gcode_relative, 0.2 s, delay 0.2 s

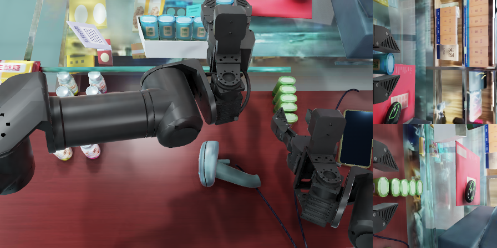R 468 -260 115, 81 -5 -58, -6 -100 0, 55. L 655 -97 262, 96 -2 -28, -2 -100 0, 39. Camera 149 2 868, 37 -3 -93, -1 -100 2

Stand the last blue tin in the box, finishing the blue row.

T1 G91 G1 X0.0 Y0.0 Z0.0 A0.0 B0.0 C0.0 S55.6
T2 G91 G1 X0.1 Y0.4 Z-15.3 A0.0 B0.0 C0.0 S27.8
